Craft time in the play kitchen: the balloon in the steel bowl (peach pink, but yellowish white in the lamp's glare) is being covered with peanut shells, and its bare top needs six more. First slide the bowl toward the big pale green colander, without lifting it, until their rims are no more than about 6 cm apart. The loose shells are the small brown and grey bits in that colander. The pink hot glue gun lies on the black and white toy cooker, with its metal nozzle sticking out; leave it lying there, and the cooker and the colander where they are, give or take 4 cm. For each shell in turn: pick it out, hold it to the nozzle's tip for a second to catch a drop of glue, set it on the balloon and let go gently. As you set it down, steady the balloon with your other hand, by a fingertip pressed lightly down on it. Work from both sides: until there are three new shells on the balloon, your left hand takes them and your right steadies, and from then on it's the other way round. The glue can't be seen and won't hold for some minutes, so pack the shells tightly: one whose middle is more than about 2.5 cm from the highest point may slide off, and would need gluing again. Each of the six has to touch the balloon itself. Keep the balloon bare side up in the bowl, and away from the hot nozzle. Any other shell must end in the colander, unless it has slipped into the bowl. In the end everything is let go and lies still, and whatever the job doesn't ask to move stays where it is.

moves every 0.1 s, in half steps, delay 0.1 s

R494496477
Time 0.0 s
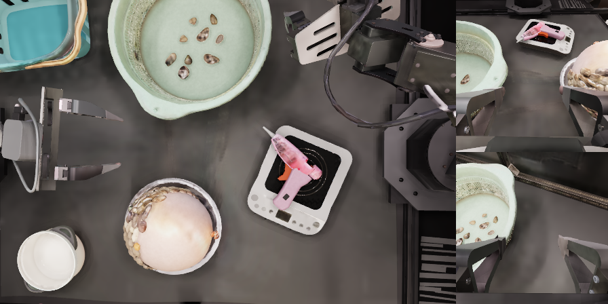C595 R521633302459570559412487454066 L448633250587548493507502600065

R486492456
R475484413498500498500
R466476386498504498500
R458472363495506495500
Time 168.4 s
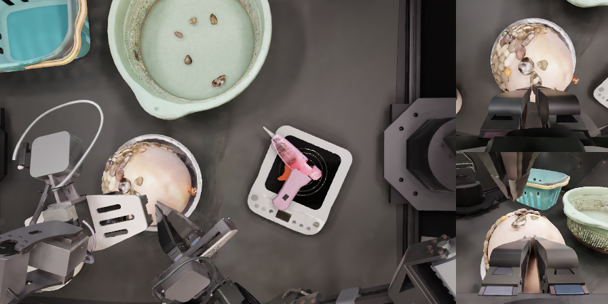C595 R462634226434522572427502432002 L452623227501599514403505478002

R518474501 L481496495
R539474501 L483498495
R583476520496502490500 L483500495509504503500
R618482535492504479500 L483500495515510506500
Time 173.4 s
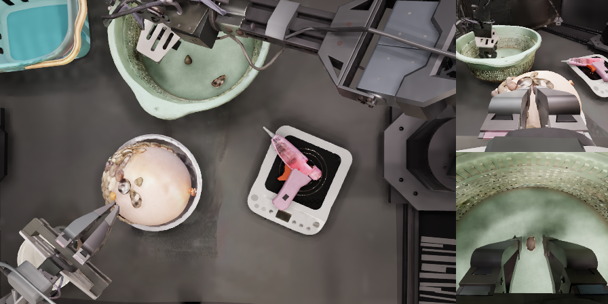C595 R464669304481598510450500413025 L447630226563527572425499566002

R510510498
R510510498
R510510498
R508510499
R510510498
R510510498
R512506498
R514502498
R514506498
R514506498
R512506498
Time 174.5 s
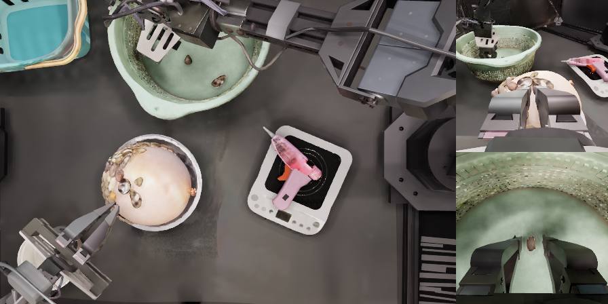C595 R464669304481598511450499413025 L447630226563527572425499566002

R512506498
R511506496
R512506498
R513508496
R514508498
R512506498
R512506498
R512506498
R514502498
R514496498
R514492498
R514494500
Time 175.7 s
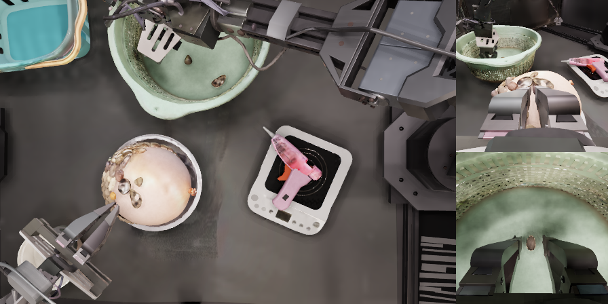C595 R464669304481598510450499413025 L447630226563527572425499566002

R510494498
R508498501
R510502498
R510504498
R510508500
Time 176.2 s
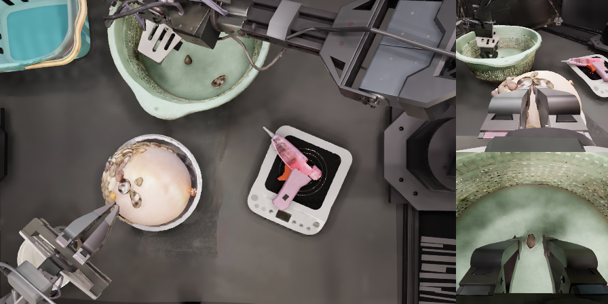C595 R465669304482598510450500413025 L447630226563527572425499566002

R510506498
R510504500
R510504500
R510506498
R510504500
R510504500
R510504500
R510504498
R510504500
R510504500500500498481
R510508498500500498481
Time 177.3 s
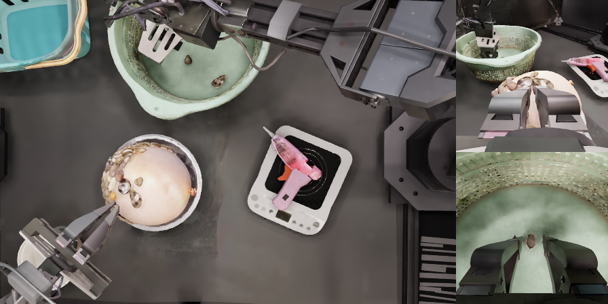C595 R464669303481598510450499413016 L447630226563527572425499566002

R513506502500502498491
R511504504
R509504503
R511504506
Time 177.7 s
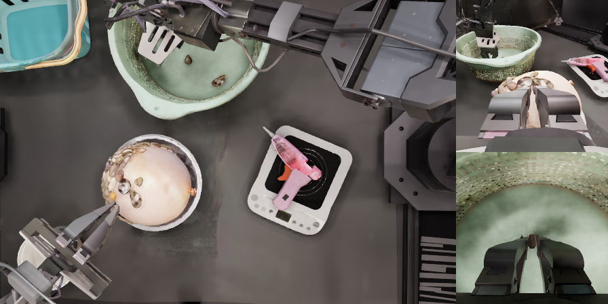C595 R464669303480598510450499413009 L447630226563527572425499566001

R511504504
R511504504
R511504504
R511504504
R511504504
R511504504
R511504504
R511504504
R511504504
R511504502
R511504504
R509502505
R511504504
R511504506
R511504504
R511506504
R511504504
R511504504
R511506504
R511484504499500496495
R511462504499500496495
R517422495502502498495
R514378489502502502504
R528352463503504506500
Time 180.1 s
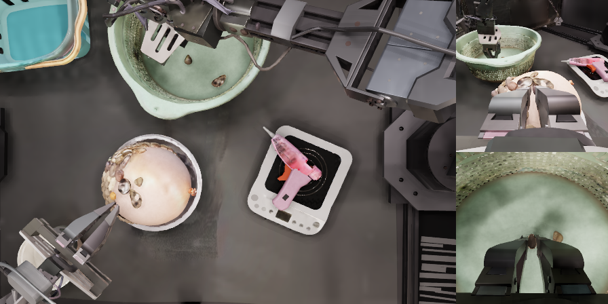C595 R468664302485598509449500414009 L447630226563527572425499566001

R546354437503504506500
R563378408503504506500
R577400395503504504500
R588424385502506502500
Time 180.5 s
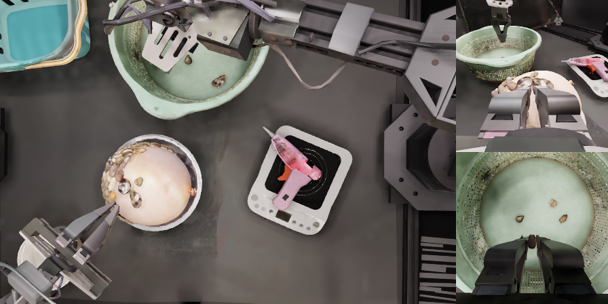C595 R477643292483598510446500416009 L447630226563527572425499566001

R594442386502506502500
R598474384500504502500
R597496382500504500500
R588540396
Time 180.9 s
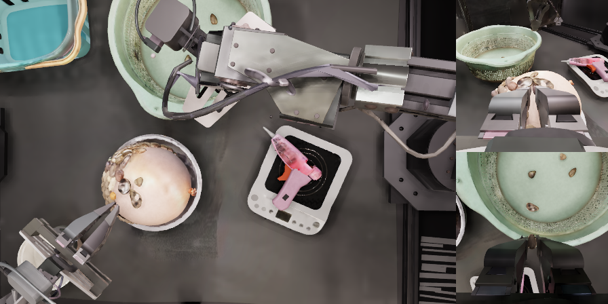C595 R494634272483598512442500419009 L447630226563527572425499566001

R576574410502502500500
R549592445
R527594471
R512572490
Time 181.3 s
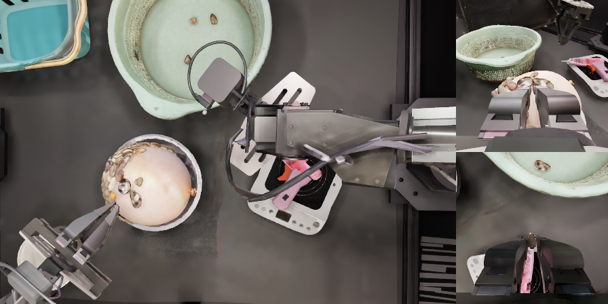C595 R505646258482598512440499420009 L447630226563527572425499566001

R507556495
R504532497
R504518499
R504510499
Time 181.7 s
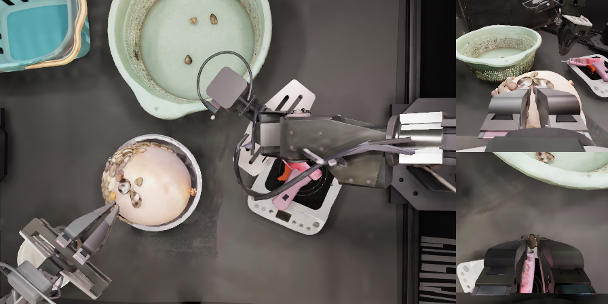C595 R506653258482597513440499420009 L447630226563527572425499566001

R504510499
R504512499
R504510497
R504508499
R500504498
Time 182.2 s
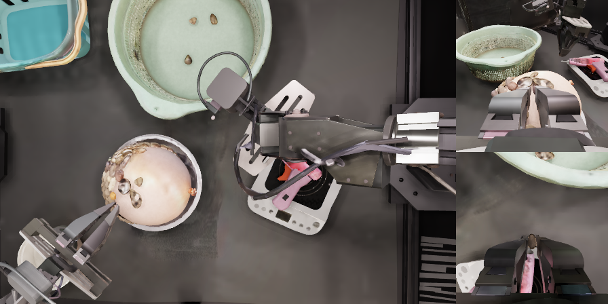C595 R506654258483598513440500420009 L447630226563527572425499566001

hold
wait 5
R502504500 L500508502
R502508500 L500514502
R502506500 L500512500
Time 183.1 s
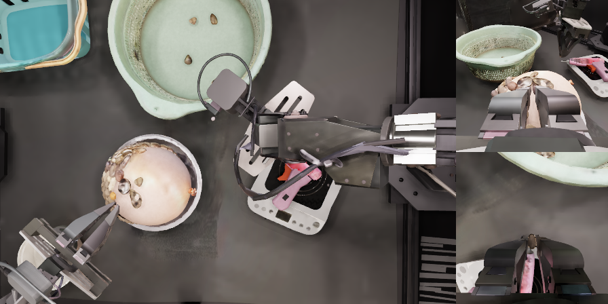C595 R506655257483598513440500420009 L447630226563527572425499566001

R502508500 L500514500
R498510500 L500518500
R500510500 L500516500
R500510500 L498516500
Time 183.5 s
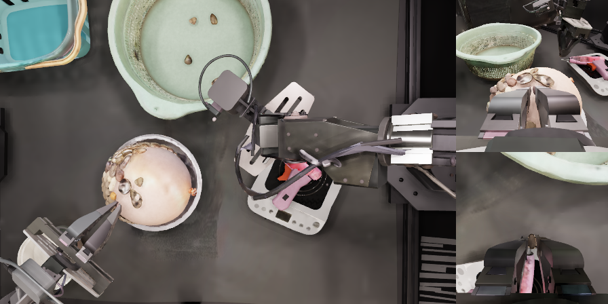C595 R506656257483598513440500420009 L448632226563527572425500566001

R502512500 L498520502
R502512500 L498516500
R500510502 L496516503
R500506500 L496514503
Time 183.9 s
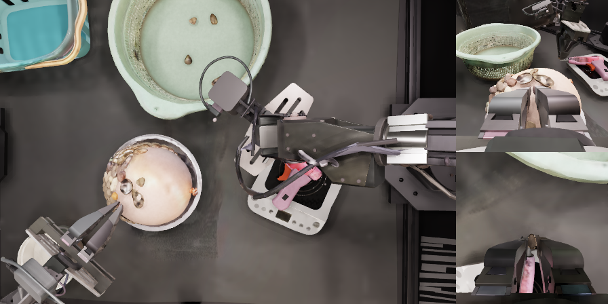C595 R506658257483598513441500420009 L448632225564526572425500566001

R502504500 L496514503
L496512503
L496514503
R500500500 L500500500500500500500
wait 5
L496502501
L494500503
L494498501
L492498501
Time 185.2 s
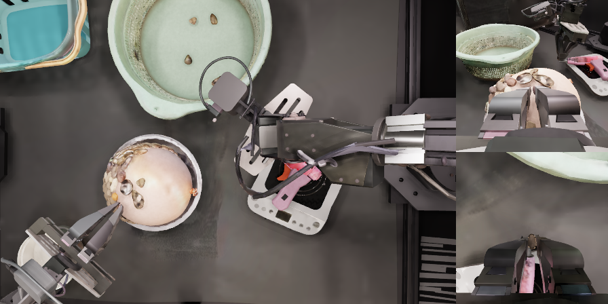C595 R506658257483598513441500420009 L448632225564526572425500566001

L494498501
L496498501
hold
hold
hold
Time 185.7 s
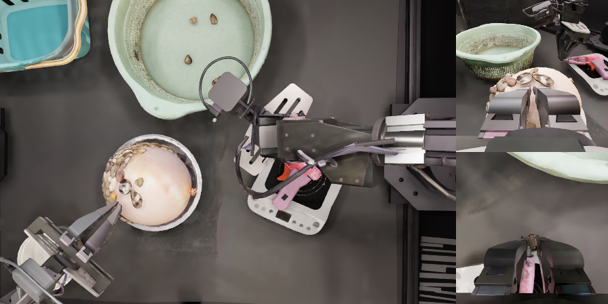C595 R506658257483598513441500420009 L447632225564526572425500566001

hold
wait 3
R500476498
R500454498
R467418487501500504500 L500500500
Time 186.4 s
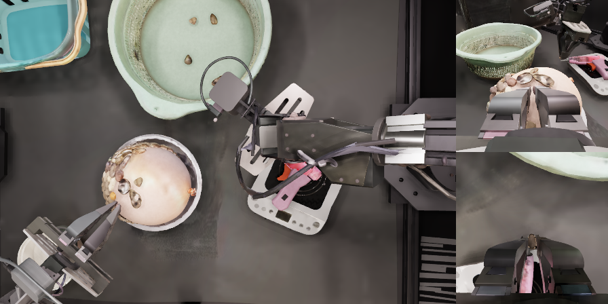C595 R507658257485598513440501420009 L447632226564527572425500566001

R435394475499498508500
R399390456500498514500
R377394446499498518500
R366410440499498518500
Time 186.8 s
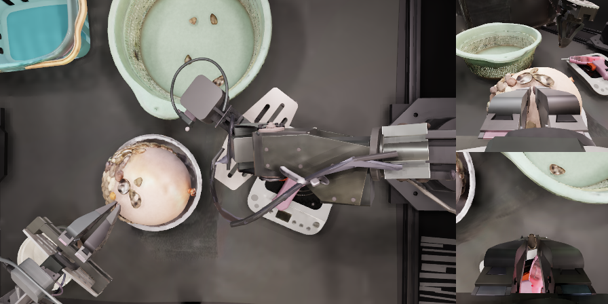C595 R496642252482597513441500419009 L447632226564527572425500566001

R361416437499498518500
R361424437499498516500 L500502500
R359430437499498516500
R388460450500498512500
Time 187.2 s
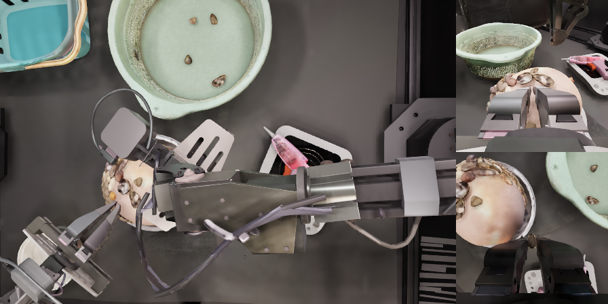C595 R473631241474596512442495419009 L447632226564527572425500566001

R414484462499500508500
R450500482501502506500
R475504494501502506500
R488494500499500506500
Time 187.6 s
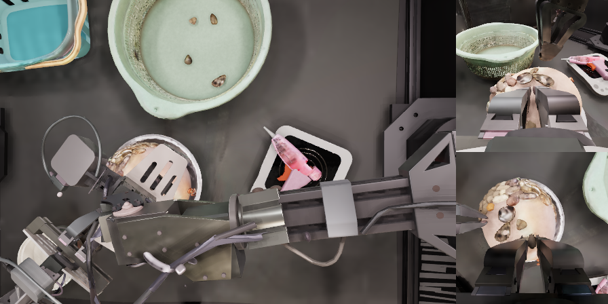C595 R460632235473595512442494419009 L447632225564527572425501566001

R490486500499500506500 L500504502
R494484501
R496486501
R496484501
R496484501
R496484503
R496484503
R496484501
R498486500
R498486500 L500500500
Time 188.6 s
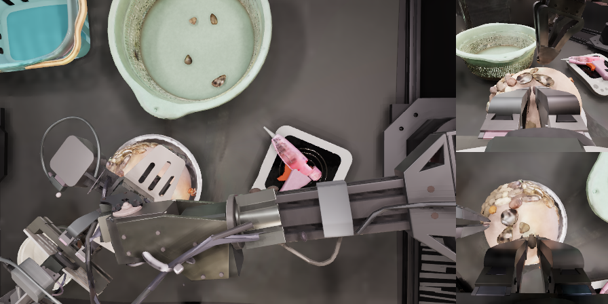C595 R460632235471595512443493418009 L447632225564526572425500566001

R496492501 L500498500
R498496502
hold
hold
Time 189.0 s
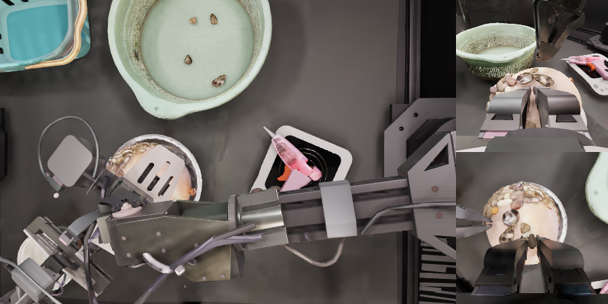C595 R459631235470595512443492418009 L447632225564526572425500566001

L500496500
hold
R500502500
R504508499 L500496498
R502514500 L500496500
R504520501 L500496500
R506524501 L500496502
R508528499
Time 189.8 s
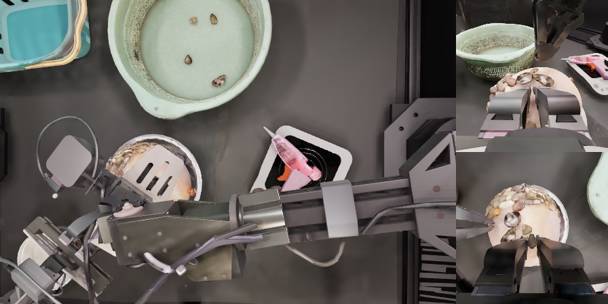C595 R458631235469594512443491418009 L447632225564526572425500566001

R508526499
R506526499
R508522499
R508518499
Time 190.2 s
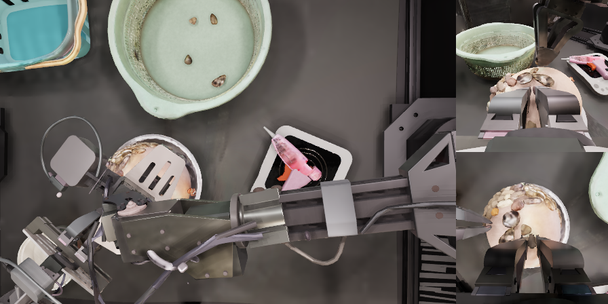C595 R458633235468594512443491418009 L447632226564527572425500566001

R508518499 L500500498
R506518499
R506518501
R506514499
R504512499 L500502502
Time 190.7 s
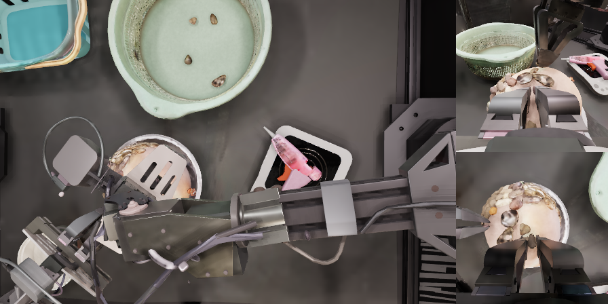C595 R459634235469594512443491418009 L447632226564527572425500566001

R502510500
R500508500
R502508498
R500504500 L502502500
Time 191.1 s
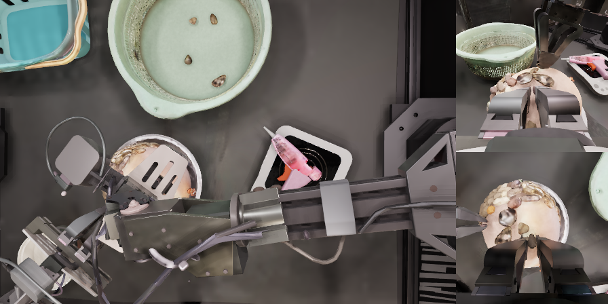C595 R459634235470595512443492419009 L447632226564527572425500566001

hold
L500504500
L500504500
hold
L500504500
L500504498
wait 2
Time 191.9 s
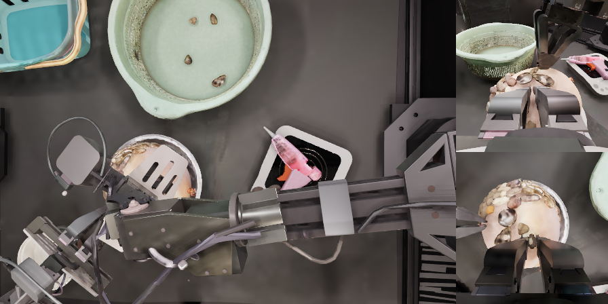C595 R459635235470595512443492419009 L447632225564526572425500566001

hold
L500502500
hold
L500498500
R500502500
R500508500 L500498500
R500504500 L500496500
R500504500 L500494500
L500496500
L500496500
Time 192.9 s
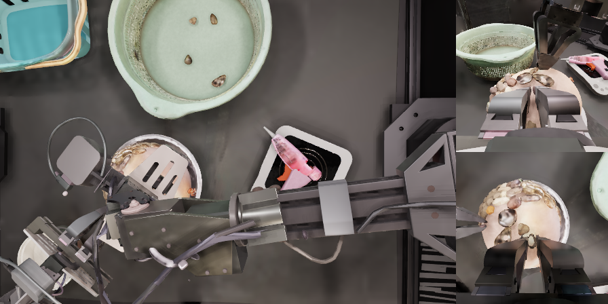C595 R459635235470595512443492419009 L447632225564526572425500566001

L500494498
L500492500
L500494500
R502504502 L500494500
L500494500
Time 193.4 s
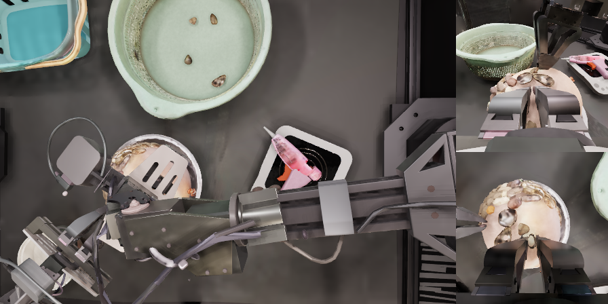C595 R459635235470595512443492419009 L447632225564526572425499566001

L502494500
L502496500
L502496500
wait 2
L502498500
L502500500
hold
L502504500
L500506500
L500506500
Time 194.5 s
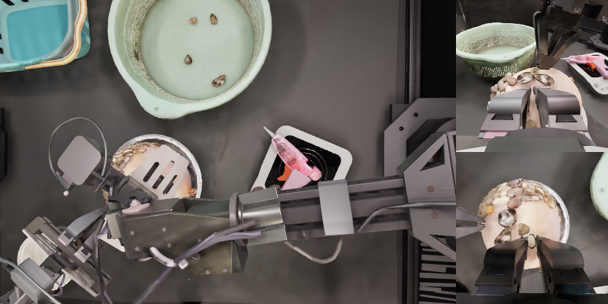C595 R459636235470595512443492418009 L447632225564527572425500566001

L500508500
L500508500
L500508500
L498512502
L498514502
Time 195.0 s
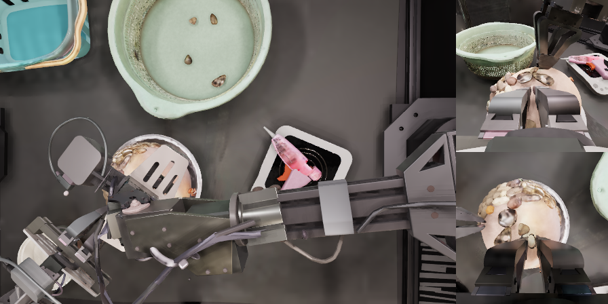C595 R459636235470595512443492418009 L447632225564527572425501566001

L498512502
L498510500
L496512503
L498510502
L498508502
L497510505
L496508503
L498506502
L496506503
L498506502
L496506503
L496506503
L498504502
L496504503
L498502502
L498502500
R498500502500500500514 L498502500
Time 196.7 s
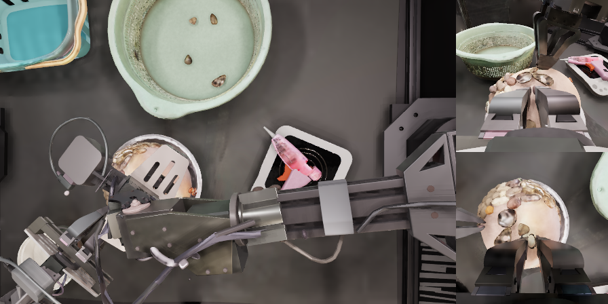C595 R460636235470595512443492419009 L447633225564526572425501567001

R498498500500500500508 L496500503
hold
R497500496 L501498504500500502505
L501498504500500502505
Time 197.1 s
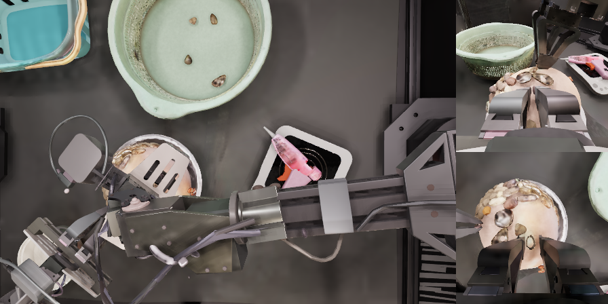C595 R460636235470595512442492419016 L447633225564526572425501567001

R497498496 L501498504
R497498496 L501498504
L501498504
R500496498 L500498502
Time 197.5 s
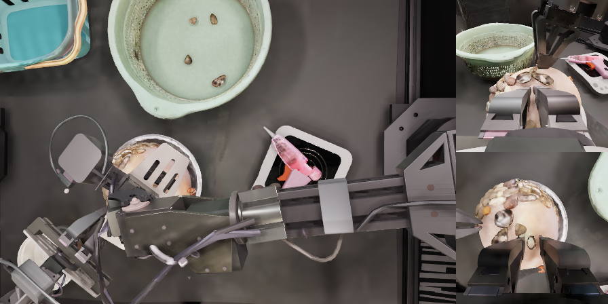C595 R460636235470595512442492419016 L447633225564526572426500567001

R499492496 L501496504
R499474496 L501498504
R497458496 L501498504
R504446534498504500500
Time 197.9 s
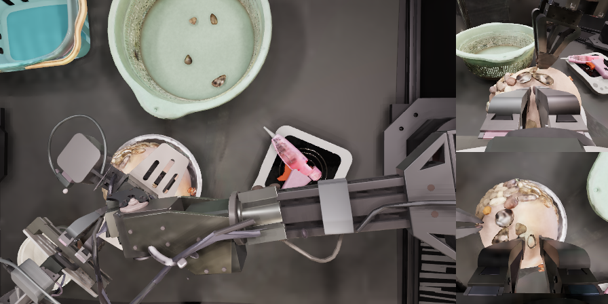C595 R460634235471595512442493419016 L447632225564527572425500567002

R513440573498510498500
R521452620495528495500
R524460650493542493500
R525486656488554492500
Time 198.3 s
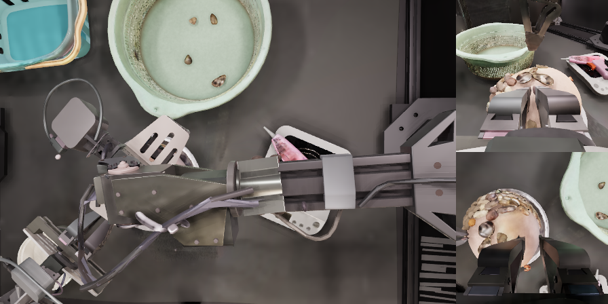C595 R462630248477597513434494425016 L447632226564527572425500566002

R528506649484560489500
R528540639482562487500
R526562629479564485500
R521588610480560489500
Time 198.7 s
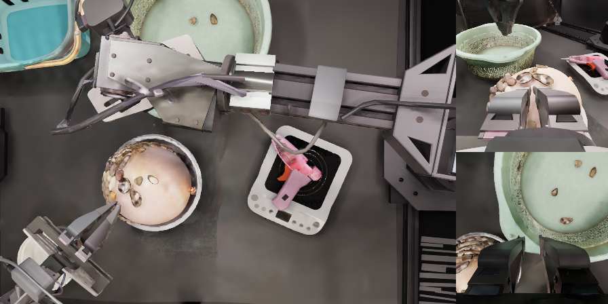C595 R467634274489599510411495454016 L447632226564527572425500566002

R518604592482556491500
R511612563485544494500
R510616537487532496500 L499498496
R505592515492518499500
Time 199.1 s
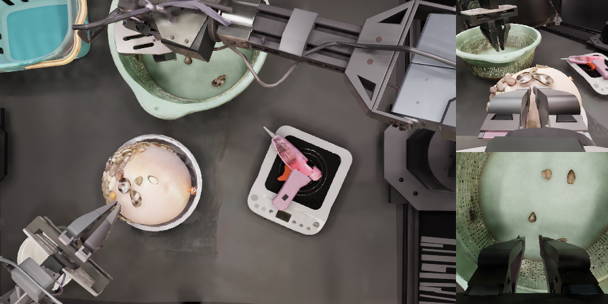C595 R470654290497600502401497486016 L447632226564527572425500566002

R505568505496508499500
R502534500
R502512500
hold
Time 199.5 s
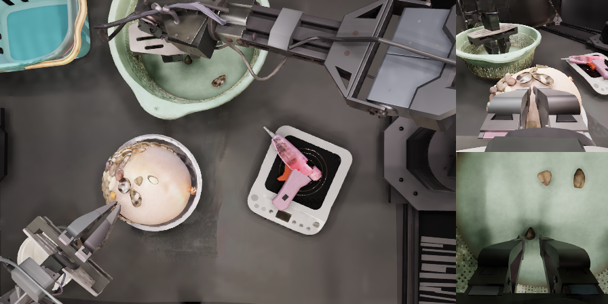C595 R470665291497600500400497491016 L447632226564527572425500566002

R504496499
R504498499
R504496501
R502494498
R502496500
R500496500
R500494500
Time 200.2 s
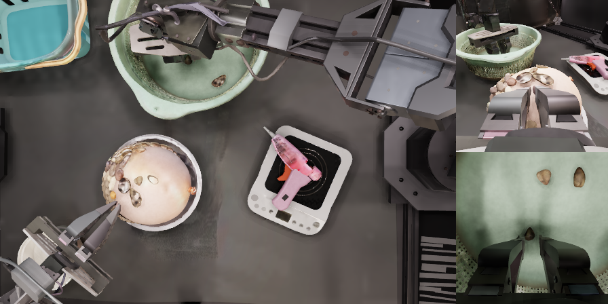C595 R470666291498600499400497491016 L447632226564527572425500566002

R500496500
R500496502
R498494500
R498496500
R498496498
R500496500
hold
R498494502
hold
R498496502
L500502500
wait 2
R500504500500500500514
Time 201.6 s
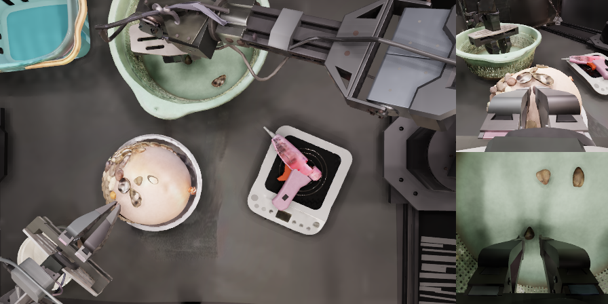C595 R470665291497600499400497491016 L447632226564527572425500566002

R500508500500500502514
R500514500500500500508
R502518498
R502514498
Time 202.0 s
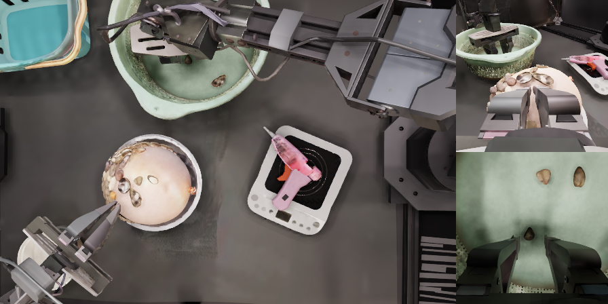C595 R470666291497600499400497491030 L447632226564527572425500566002

R502520498
R502524500
R504524499 L500502502
R506528499
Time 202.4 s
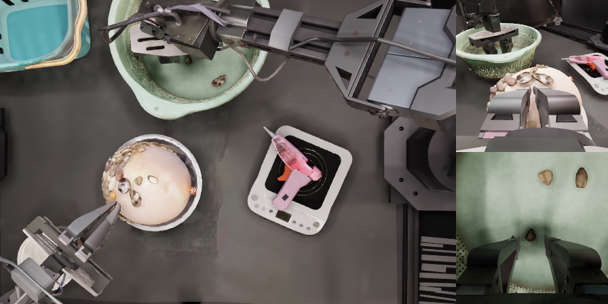C595 R470666291496600500400496491030 L447632226564527572425500566002

R508528499
R506526497
R506526497 L498504500
R508526499
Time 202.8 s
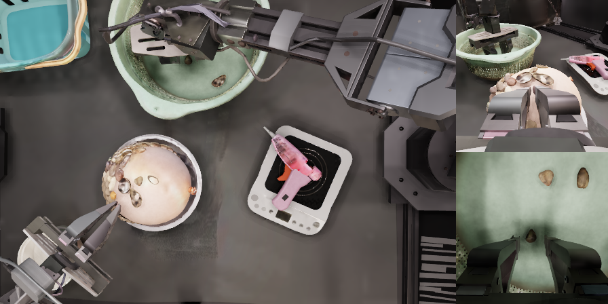C595 R470667291495600500401495491030 L447632226564527572425500566002

R508524499
R506522497
R504518499
R504510501
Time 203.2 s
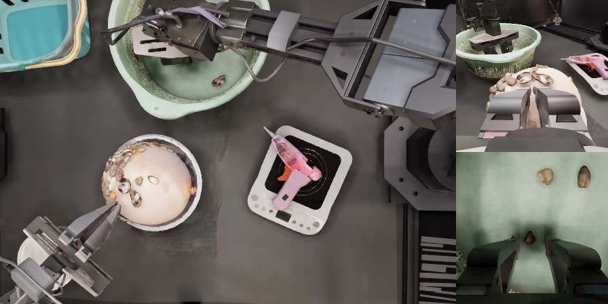C595 R470669291496600499400496491030 L447632226564527572425500566002

R504510497
R502508500
R502508500500500500479
R502508500500500500479
R502508498500500500488
